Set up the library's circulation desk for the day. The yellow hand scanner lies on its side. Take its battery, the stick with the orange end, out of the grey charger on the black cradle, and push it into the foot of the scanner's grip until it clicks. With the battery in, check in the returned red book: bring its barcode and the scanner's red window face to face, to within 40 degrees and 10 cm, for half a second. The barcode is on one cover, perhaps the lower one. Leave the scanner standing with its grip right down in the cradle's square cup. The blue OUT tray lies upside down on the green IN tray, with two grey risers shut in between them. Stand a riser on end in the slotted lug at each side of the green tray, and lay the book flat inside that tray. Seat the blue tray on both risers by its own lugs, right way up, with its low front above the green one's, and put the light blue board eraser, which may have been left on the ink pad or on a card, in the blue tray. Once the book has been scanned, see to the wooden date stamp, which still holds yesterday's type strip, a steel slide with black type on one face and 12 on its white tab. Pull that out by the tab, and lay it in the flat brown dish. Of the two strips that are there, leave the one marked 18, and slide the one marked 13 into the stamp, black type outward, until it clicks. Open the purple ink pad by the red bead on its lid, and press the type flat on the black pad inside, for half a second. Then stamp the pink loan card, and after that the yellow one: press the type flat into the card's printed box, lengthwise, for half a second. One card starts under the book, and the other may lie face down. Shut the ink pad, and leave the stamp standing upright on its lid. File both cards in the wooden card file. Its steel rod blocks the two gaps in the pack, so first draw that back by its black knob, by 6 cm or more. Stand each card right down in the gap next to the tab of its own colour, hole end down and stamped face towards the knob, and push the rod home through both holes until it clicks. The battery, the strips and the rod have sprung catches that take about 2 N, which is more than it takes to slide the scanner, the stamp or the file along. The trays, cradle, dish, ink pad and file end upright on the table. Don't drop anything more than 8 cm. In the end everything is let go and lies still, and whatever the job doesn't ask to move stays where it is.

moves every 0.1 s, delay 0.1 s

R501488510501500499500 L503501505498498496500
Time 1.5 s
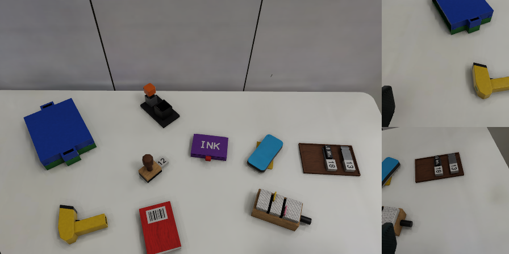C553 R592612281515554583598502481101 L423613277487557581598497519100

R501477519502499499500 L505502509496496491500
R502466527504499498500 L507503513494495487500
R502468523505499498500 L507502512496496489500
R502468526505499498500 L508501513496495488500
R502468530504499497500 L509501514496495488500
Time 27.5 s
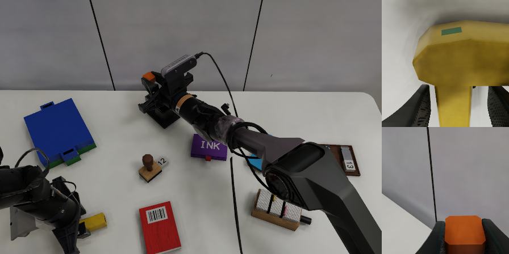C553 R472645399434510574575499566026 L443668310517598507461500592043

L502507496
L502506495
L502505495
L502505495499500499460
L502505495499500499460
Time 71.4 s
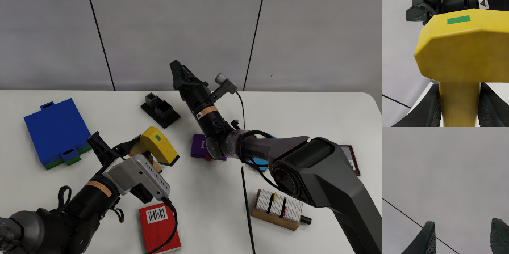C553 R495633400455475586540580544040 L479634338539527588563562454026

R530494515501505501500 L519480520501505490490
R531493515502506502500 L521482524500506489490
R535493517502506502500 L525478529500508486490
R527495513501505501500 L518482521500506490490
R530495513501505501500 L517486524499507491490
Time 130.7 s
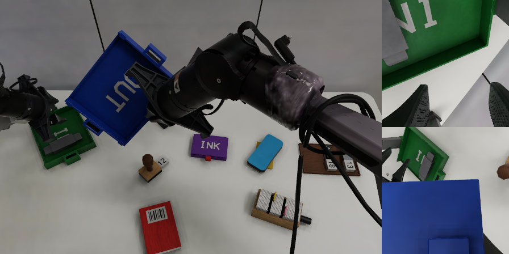C553 R484609338452582532575557466003 L419650375524583551454464581045

L496517477481496485500
L498514481486498489500
L499513484489500492500
L500512487491501494500
L501511488492502494500
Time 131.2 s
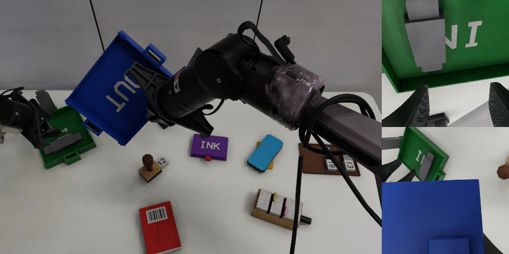C553 R484609338452582532575557466003 L416655368535586537445487583045

L501510489492502495500
L500509490493501495500
L500508491494501496500
L500508491494501496500
L501508491494501496500
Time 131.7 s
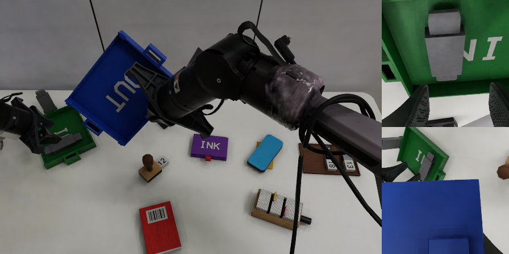C553 R484609338452582532575557466003 L416658365540586530445496584045

L501506493495501497500
L501504495497501498500
L501503497
L501502498
L502502498
L502502498
L501502498
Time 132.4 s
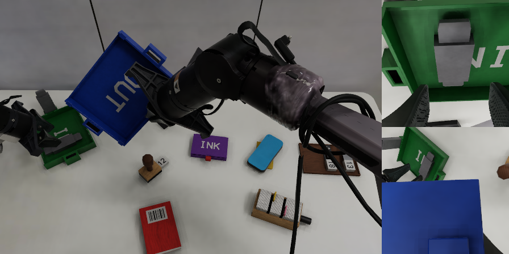C553 R484609338452582532575557466003 L416660363543586527446500584045

L501501498
hold
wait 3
L503507502
L506512504
L507515505500501500500
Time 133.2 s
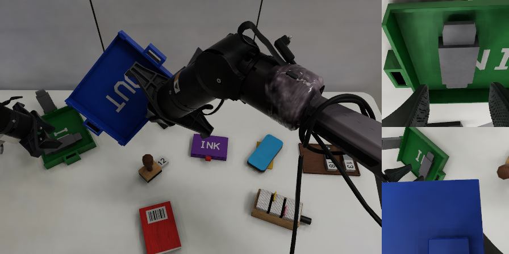C553 R484609338452582532575557466003 L416661363544586525446502584045

L506511505
L507509506
L506507507
L507507507
L507507507
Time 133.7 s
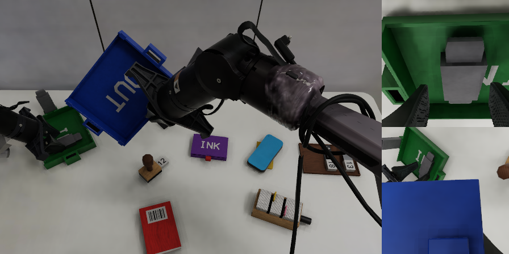C553 R484609338452582532575557466003 L417666363544587524447503585045

L507507507
L507508507
L505505506
L504502505
L503500505
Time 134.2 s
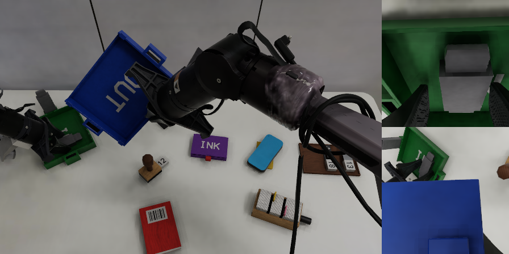C553 R484609338452582532575557466003 L419669364544587524447504585045

L503500505
L503500505
L503500504502500500460
L502499503502500500460
L501500502501500500469
L501500500500500500469
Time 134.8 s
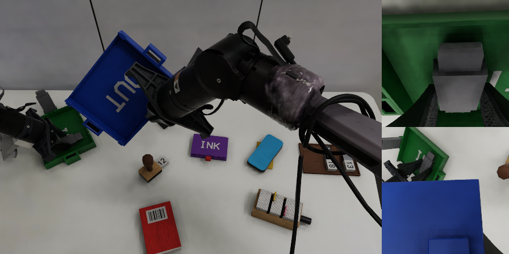C553 R484609338452582532575557466003 L419669365544586526447502585031

L501500500500500500469
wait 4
L500485500
L499471501501500501490
L497462509508503504490
L494459517516505508490
L492463522520507511490
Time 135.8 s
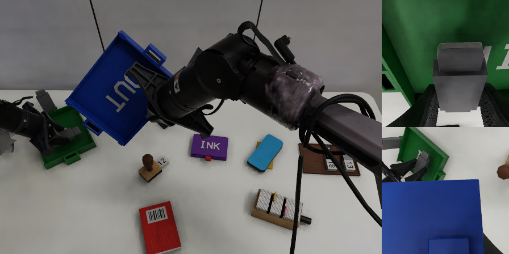C553 R484609338452582532575557466003 L419662367542586529447498585031

L492467523522507513490
L492470522522507514490
L493470521521507515490
L494471519520507516490
L495471518520506517490
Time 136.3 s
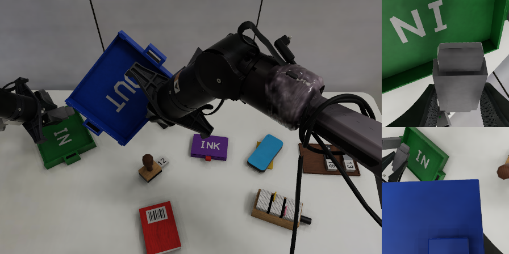C553 R484609338452582532575557466003 L417650375531582548460466585031

L496473515519506518490
L497474513518506519490
L498476510517506521490
L498477508516506521490
L499479505514506523490
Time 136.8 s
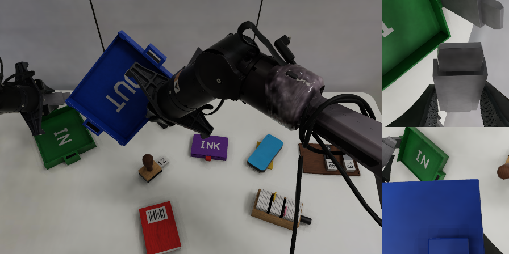C553 R484609338452582532575557466003 L417642379517575564479439577031

L499481503513506523490
L501483500511505524490
L501485498510505525490
L502485496509505526490
L502485494508505526490
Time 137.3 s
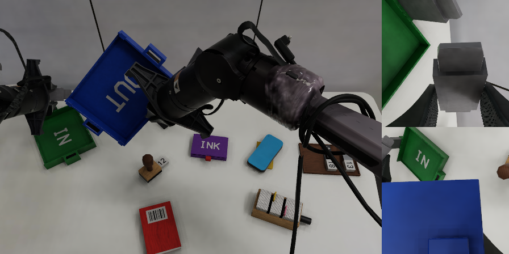C553 R484609338452582532575557466003 L419638379501568573506427568031

L503486492507505527490
L504487490505504528490
L504491486503504528490
L504494483502504528490
L504497482500504527490
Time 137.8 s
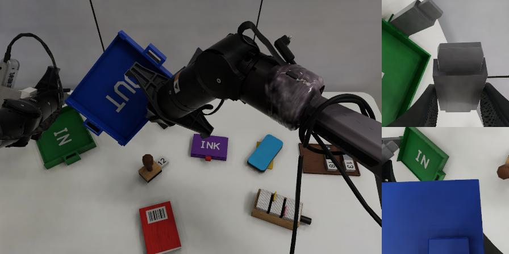C553 R484609338452582532575557466003 L423637374485561578537431562031

L504499481499504527490
L504502479498505526490
L503505478497505526490
L503507477496505525490
L503508477495506525490
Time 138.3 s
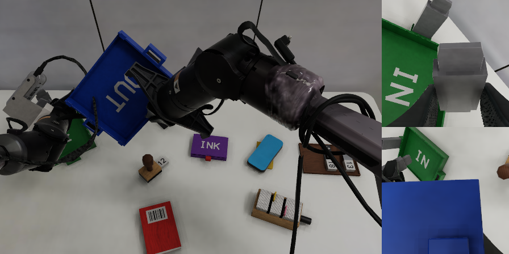C553 R484609338452582532575557466003 L427641365471557576563452561031

L503511477494506525490
L502514477493506525490
L501516478493505523490
L500515480493505521490
L500511485494504517490
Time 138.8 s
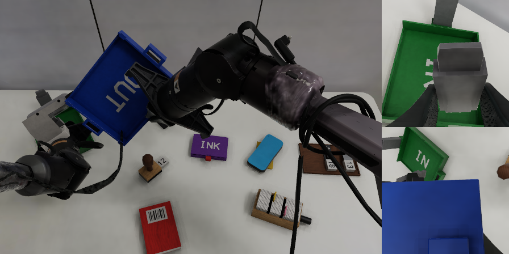C553 R484609338452582532575557466003 L429648355460554574580481557031

L499509490496503512490
L499509494498502508490
L498509496499501506490
L499508498500501505490
L500506499501501504490
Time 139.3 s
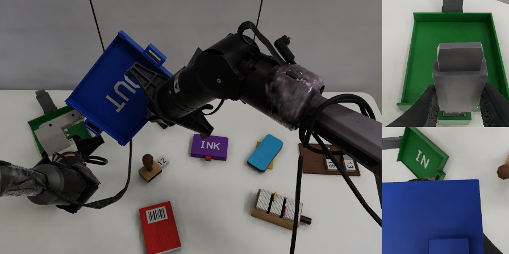C553 R484609338452582532575557466003 L429653350455553572583496555031

L500506500501502503490
L500506499501502503490
L500504500501502503490
hold
L501498502
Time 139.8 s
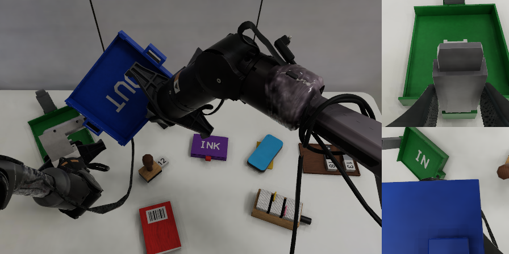C553 R484609338452582532575557466003 L429656349454552572584499555031

L501497502
L501498502
L500498501
hold
hold
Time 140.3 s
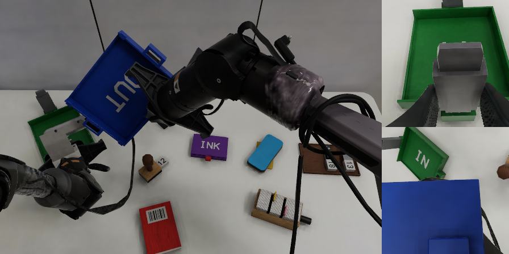C553 R484609338452582532575557466003 L429656350454551573584499554031

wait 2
L498498502
L497496503501499501490
L497496503
L497497503
L498497503
L498498502
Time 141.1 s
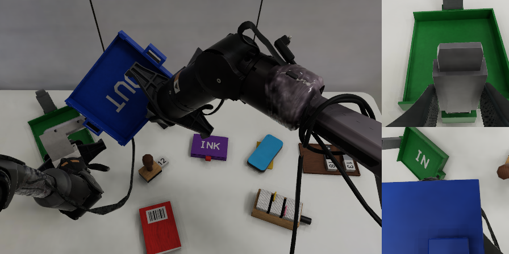C553 R484609338452582532575557466003 L429656350454550573584499554031

L498498502
L498498503
L498498502
L499499502
L499500500
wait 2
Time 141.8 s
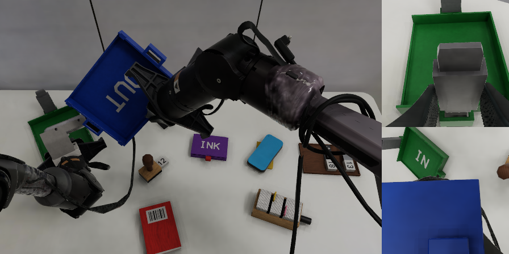C553 R484609338452582532575557466003 L429655351454550573584499554031

hold
L499503500
L498505499
L498506499
L499506499
L501506500
L501506500
L501506499
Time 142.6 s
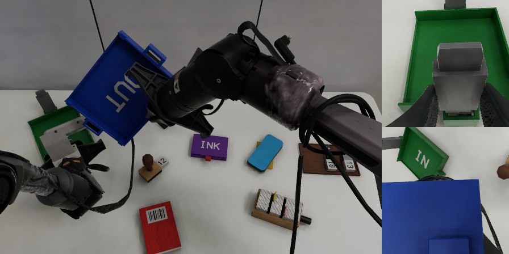C553 R484609338452582532575557466003 L428657351453550573584500555031

L501506500
L501508500
L501509500
L500509500
L501509501
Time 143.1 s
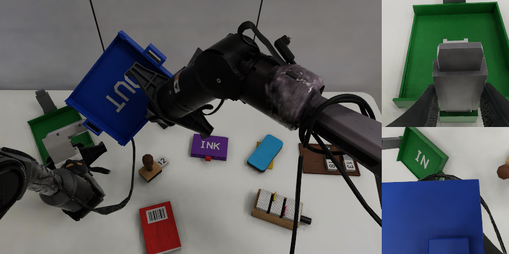C553 R484609338452582532575557466003 L428660351453550573584500555031

L501506501
L501506501
L501506501
L501506501
L502505500
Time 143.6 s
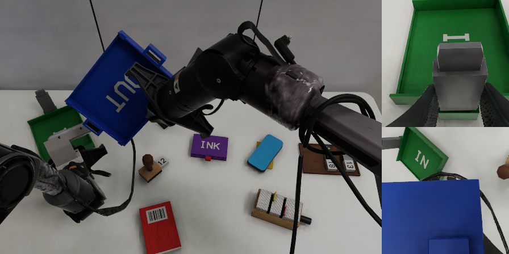C553 R484609338452582532575557466003 L427662351452549573584500555031

L502505500
L502505499
L502505499
L502505499
L502505499
L502505499
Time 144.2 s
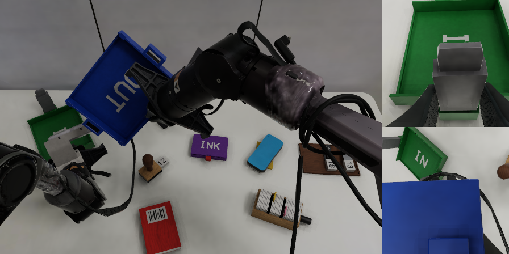C553 R484609338452582532575557466003 L427662351452548574584500555031

L502505499
L502504498
L500500500500500500490
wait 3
R511498511500504500498 L500500500500500500515
R521496522500507501498 L500500500500500500515
R529494530501509501498 L500500500500500500512
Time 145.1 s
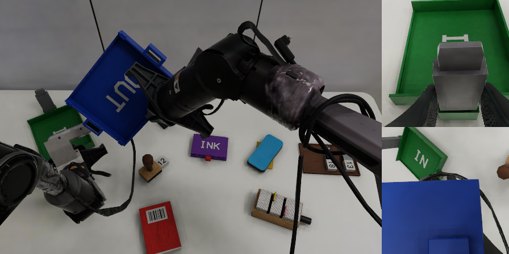C553 R484609339452582532574557465003 L428663351453549573584500554038

R526494525501508501498 L500496501
R527492524502508501498 L509486495503501499500
R529490525502508501498 L518479488503502497500
R533488528502509502498 L525473481504503496500
R526489521502507502498 L518481485502502497500
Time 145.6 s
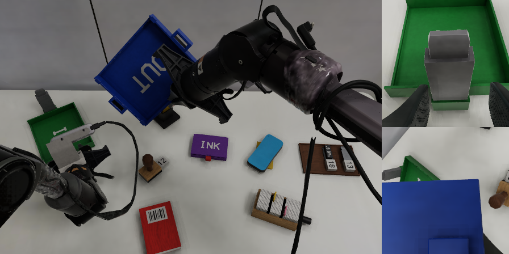C553 R495609349456582537570557457003 L431660349456549575585497552045

R528487520503507501498 L519484494502503494500
R530486521503507502498 L522484503503505491500
R535485524503508502498 L529480507504507488500
R527488519503506501498 L522485506504506491500
R515490510503504501498 L527482508505508489500
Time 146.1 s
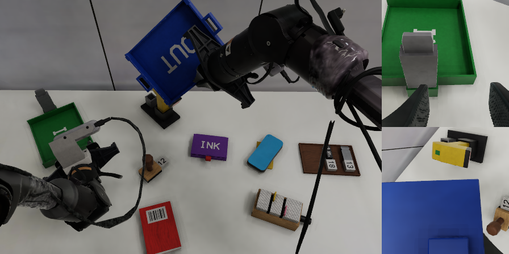C553 R507607359460581543565558451003 L440654348465551579587486548045

R506491503 L533478510505509487500
R502491501 L535476510505510487500
R501492501 L539475509505511487540
R501493501 L541474507504512487540
R501494501 L540475506504511487537
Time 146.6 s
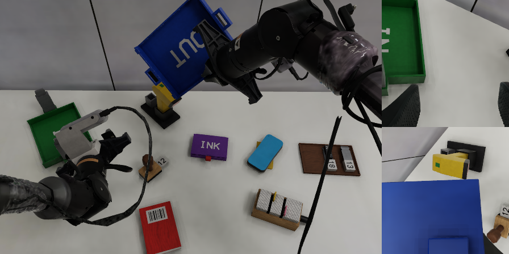C553 R510606360461580545563559450003 L451648351483551584588470537069

R500495501 L542475504503512487517
R500497501 L543475502502513487506
L541476500502512488500
L543476497500513488500
L544477495499514489500
